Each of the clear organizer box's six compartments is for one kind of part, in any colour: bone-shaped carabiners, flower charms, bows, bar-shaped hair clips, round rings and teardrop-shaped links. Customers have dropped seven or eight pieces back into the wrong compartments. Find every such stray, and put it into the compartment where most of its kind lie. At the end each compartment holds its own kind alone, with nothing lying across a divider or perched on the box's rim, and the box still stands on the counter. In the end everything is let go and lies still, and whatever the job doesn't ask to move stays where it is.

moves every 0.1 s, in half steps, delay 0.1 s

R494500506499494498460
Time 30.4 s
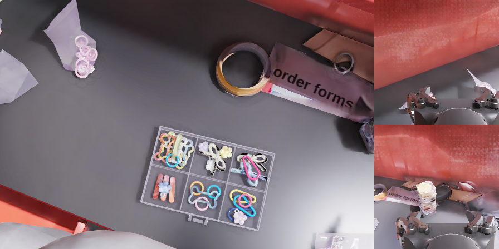C578 R593720264509559580599500489090e552651123 L411717338555559558570504429089e390696214

R485500513498488494460
R464500531496470489460
R444498546495454485471
R434502549496448480483
R432502548495446478493
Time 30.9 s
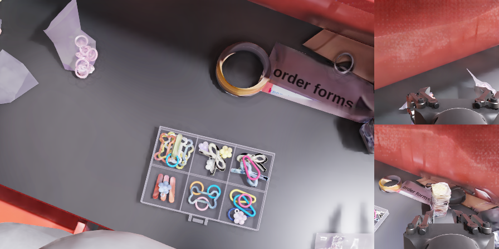C578 R585720271495562579599490513035e564649127 L411717338555559558570504429089e390696214

R418510540494440481500
R413512535495436478500
R407516525494432477500
R400518516494428475500
R403522505493424473500
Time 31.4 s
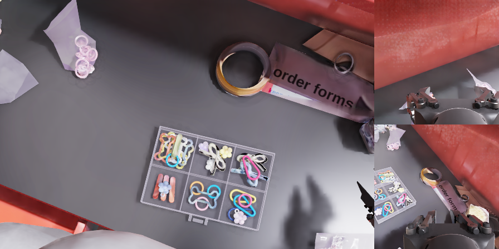C578 R562724279466570562568473568031e596643146 L411717338555559558570504429089e390696214

R399524496493420473500
R408530484493420473500
R412536477492418471500
R424544468494418470500
R430546462494416470500
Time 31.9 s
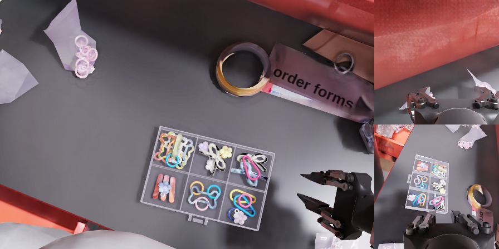C578 R541732275453584528500469595031e619632183 L411717338555559558570504429089e390696214

R444548458494418470500
R451544459497418472500
R461538466499422471500
R467534471499424473500
R471526476502428474500
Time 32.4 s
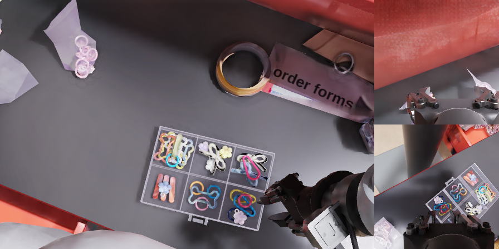C578 R531741268467594499437479575031e622622224 L411717338555559558570504429089e390696214

R475522483503432476500
R477516489504438480500
R480516496506442481500
R478518499506446481500
R475520500506446481500
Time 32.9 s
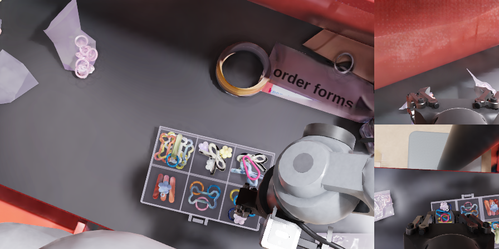C578 R527746266490599492405493529031e608618256 L411717338555559558570504429089e390696214

R479516501504460488500
R485512499503476495500
R494506500501490497500
R499502496
hold
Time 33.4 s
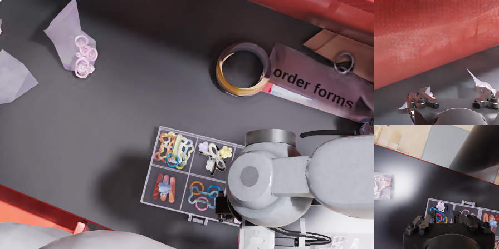C578 R523749266500600494400500505031e597619269 L411717338555559558570504429089e390696214

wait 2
R502510499498504501500
R502520499498508501500
R504532501499510498500
R506536500499512498500
R504540499498510501500
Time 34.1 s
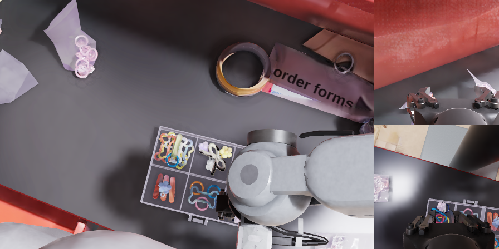C578 R524754267500600494401501512031e597623270 L411717338555559558570504429089e390696214

R504542499498508501500
R504536499
R501530496
R499522496
R501516496
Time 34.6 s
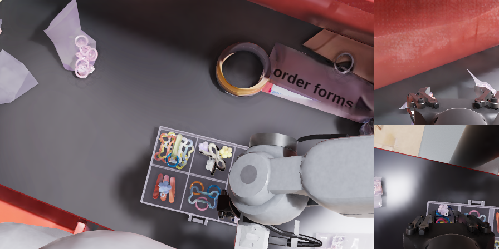C578 R524761267499600493401501515031e597628271 L411717338555559558570504429089e390696214

R500510500
R500508500
R500504500
hold
hold
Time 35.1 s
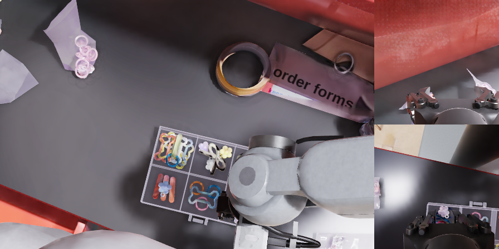C578 R524763267500600493401501515031e596630272 L411717338555559558570504429089e390696214

hold
R500502500500500500482
R500500500500500500482
R500500500500500500488
R500500500500500500492
R500500500500500500492
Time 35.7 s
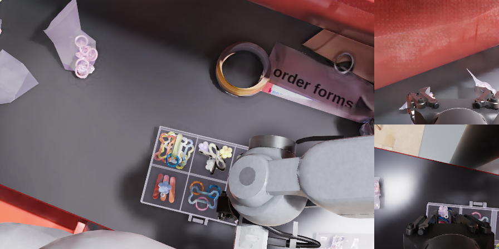C578 R524763266499600493401501515022e596630272 L411717338555559558570504429089e390696214

R500500500500500500492
R500496500
R500492500
R500480500
R501472502
R499474504
R499478504
R499486503
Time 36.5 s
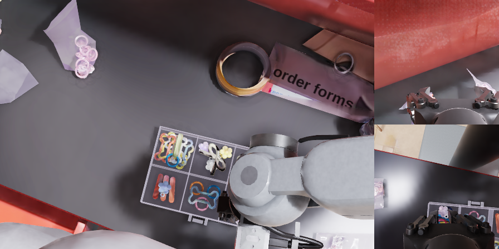C578 R524758266500600493401501515022e597627271 L411717338555559558570504429089e390696214

R499492503
hold
hold
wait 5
R497496505501496502490
R493492511501494502490
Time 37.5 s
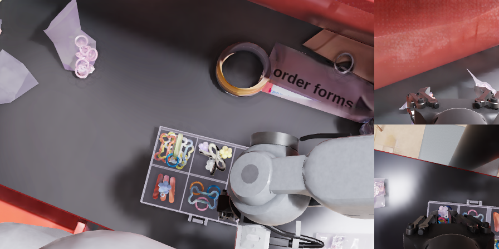C578 R524757266499600492401500514022e596626271 L411717338555559558570504429089e390696214

R478492535501488504490
R465496552502482506490
R451500573504480505490
R442502580502478506490
R445506575502480506490
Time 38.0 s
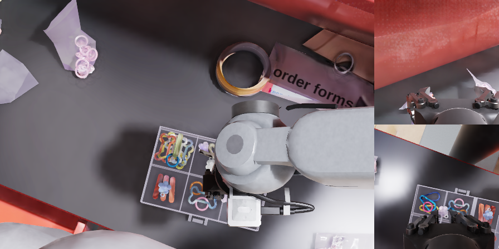C578 R516756277496600492400496500021e592625275 L411717338555559558570504429089e390696214

R454512564501484504490
R468520538501488502490e484538514
R481524519501494502490e501548502
R490522501
R496514501
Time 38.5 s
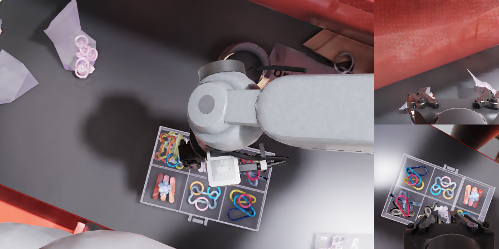C578 R508760288494600492401494489021e586631280 L411717338555559558570504429089e390696214

R496508501
R496504499e505514496
R498502501e505512496
R497504499
hold
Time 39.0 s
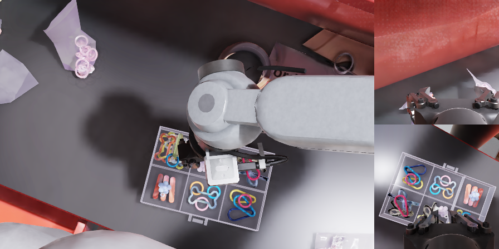C578 R508760289494600492401494489021e586633279 L411717338555559558570504429089e390696214

hold
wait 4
R500500500500500500514
R500500500500500500507
hold
hold
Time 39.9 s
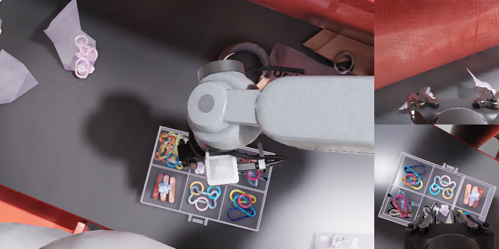C578 R508761289494600492401493489028e587633279 L411717338555559558570504429089e390696214

hold
hold
R499480503500502500500
R495460504503504501500
R487460517505512503500
R480472523505520503500
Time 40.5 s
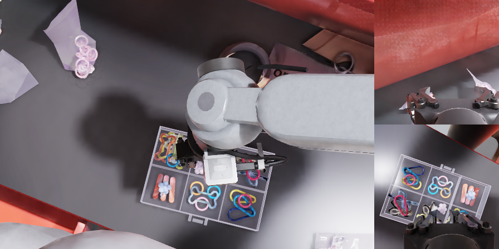C578 R507757289493600493401493492028e587632279 L411717338555559558570504429089e390696214

R472484528505528503500e507524496
R466490530506530504500e503536497
R465498522504530507500
R473502520504530505500
R482506510503522503500
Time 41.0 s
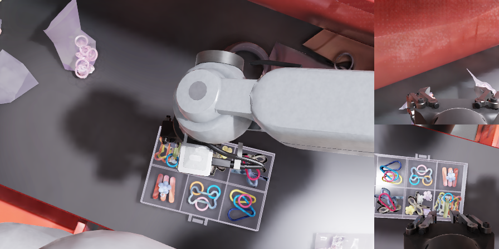C578 R500754297490599501402489518028e588636278 L411717338555559558570504429089e390696214

R489508504503514501500
R493504498
R497500497e504514494
Re506512494
R499500496
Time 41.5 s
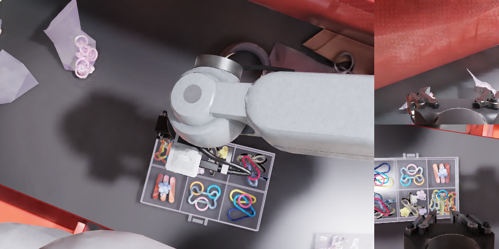C578 R498755298489599504404488527028e587639278 L411717338555559558570504429089e390696214

hold
hold
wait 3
R499504498498498501489
R498508494498498501489
R499512496500498500493
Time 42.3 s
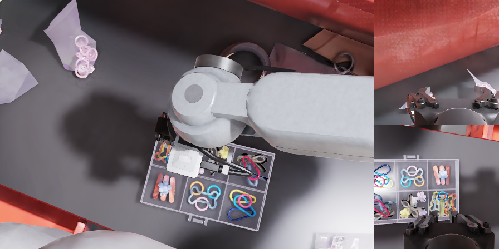C578 R498755297489599503404488526022e588640278 L411717338555559558570504429089e390696214

R500514494
R500514494e503520495
R500514494500498500500e504524494
R499514496
R500514500
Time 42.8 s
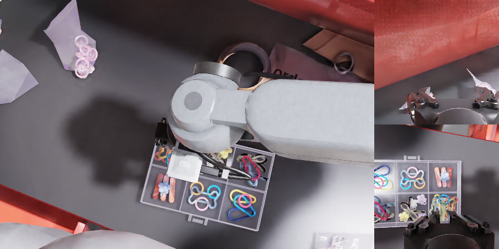C578 R498758296488599503404488524018e588644277 L411717338555559558570504429089e390696214

R498514501
R499516498
R497516499
R500512500e501522496
R500506500e503518495
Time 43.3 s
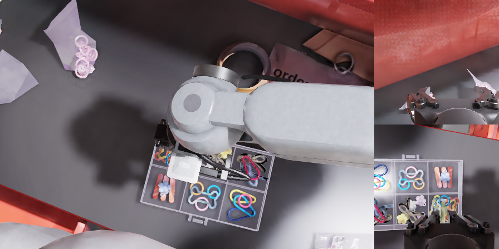C578 R498761296489599503403488523018e587646277 L411717338555559558570504429089e390696214

hold
hold
hold
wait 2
R500500500500500500488
R500500500500500500488
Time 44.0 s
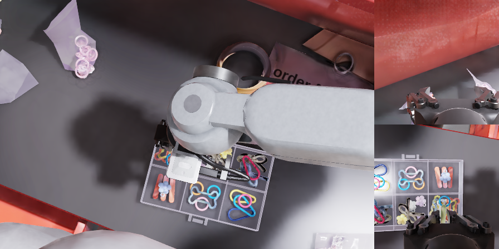C578 R497761296488599503404488524012e588648277 L411717338555559558570504429089e390696214

R500500500500500500494
hold
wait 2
R500496500
R500492500
R500484500
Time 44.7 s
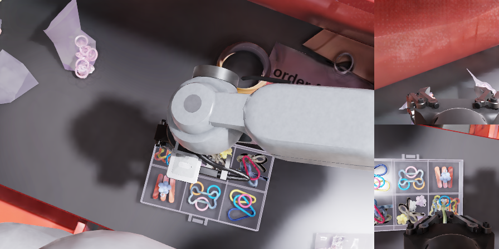C578 R497761296488599503404488524008e588648277 L411717338555559558570504429089e390696214

R501476502
R499476503
R499480503
R501488502e504504494
R501494502e504508494
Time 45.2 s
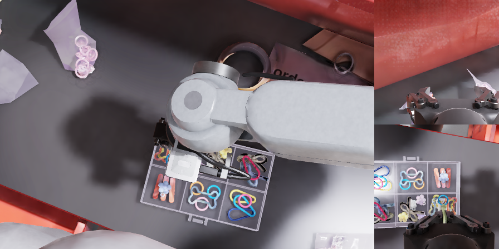C578 R497757296489599503404488524008e589646276 L411717338555559558570504429089e390696214

hold
hold
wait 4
R501496496502498499500
R499492492504496499500
R500494475506494500500
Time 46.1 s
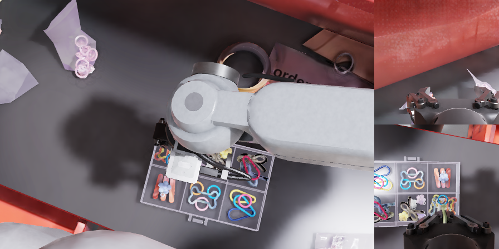C578 R497756295488599504403488522008e590647275 L411717338555559558570504429089e390696214

R504496461510494499500
R504500442510492499500
R503502434511490501500
R504508435508490499500
R503512438506492500500
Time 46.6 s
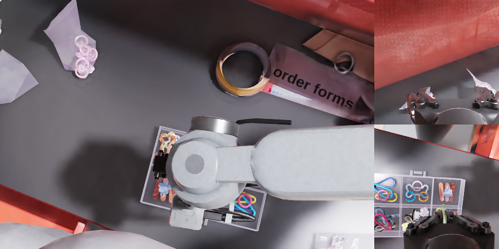C578 R497755283488598514402486514008e591647274 L411717338555559558570504429089e390696214

R500518462504494499500
R500524475
R499520492e500520494
R502514493e504518492
R501506496
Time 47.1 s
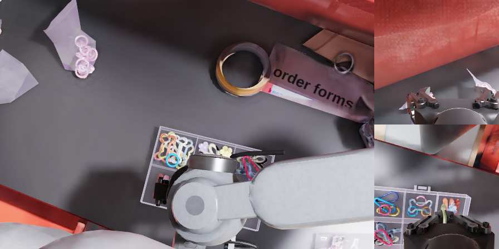C578 R497759277488598515402486511008e591650274 L411717338555559558570504429089e390696214

hold
hold
hold
R501502502500500500507
R501502502500500500507
R500500500501500502505
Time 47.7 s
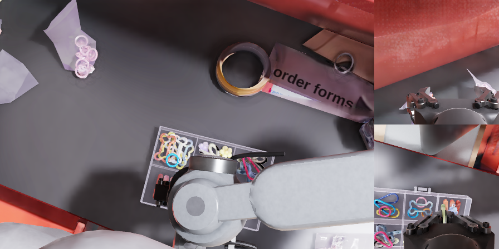C578 R498760277488598515402487511011e591651273 L411717338555559558570504429089e390696214

hold
hold
hold
hold
R500494500
R502486499
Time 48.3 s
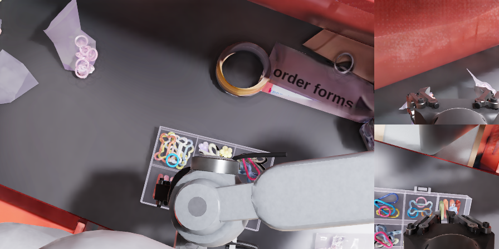C578 R498760277488598515402486511014e592651273 L411717338555559558570504429089e390696214

R505484503501490497500
R506486504503480497500
R512490504503468497500
R516492503503456497500
R523492507507448496500
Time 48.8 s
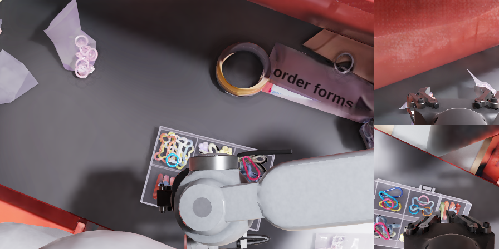C578 R498757276486598513401487491014e592645274 L411717338555559558570504429089e390696214

R527494506506444494500
R530496503506440492500
R530496507506436494500
R530498507506434494500
R530498509508436491500
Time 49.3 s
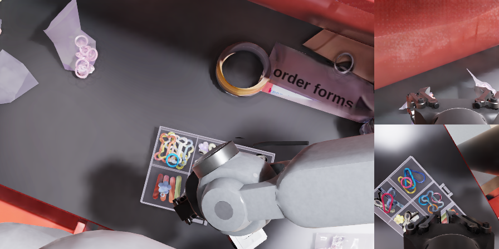C578 R504756275484598507426493433014e592631275 L411717338555559558570504429089e390696214

R525500506506440492500
R521500506504442494500
R517500507504452494500e459442522
R515500508504460494500e451442525
R511502509505468496500
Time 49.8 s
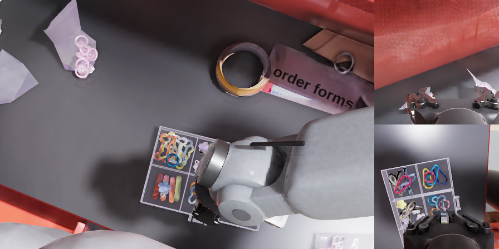C578 R508757274485599503467498406014e586620278 L411717338555559558570504429089e390696214

R507502508503480497500
R502500506502492499500
R502500506
R501500504e492492503
R499498504e492492503
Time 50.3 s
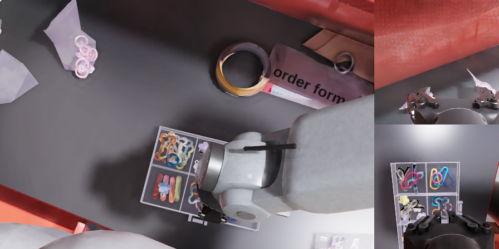C578 R509757275486599503475499403014e582616280 L411717338555559558570504429089e390696214

R501498504
hold
hold
R496508501500500500526
R494516500500500500526
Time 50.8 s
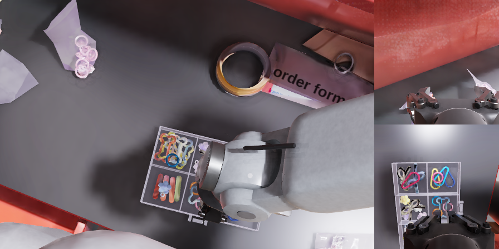C578 R509757276486599504475500403018e582616281 L411717338555559558570504429089e390696214

R495526497500500500517
R494530496
R495526497
R495518497
R497512499
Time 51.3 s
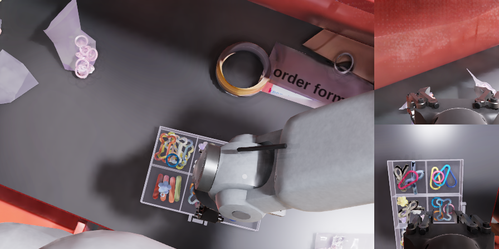C578 R508762276486599504475500403039e580620283 L411717338555559558570504429089e390696214

R497508499
R499506498
R499504498
hold
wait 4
R499500498500500500484
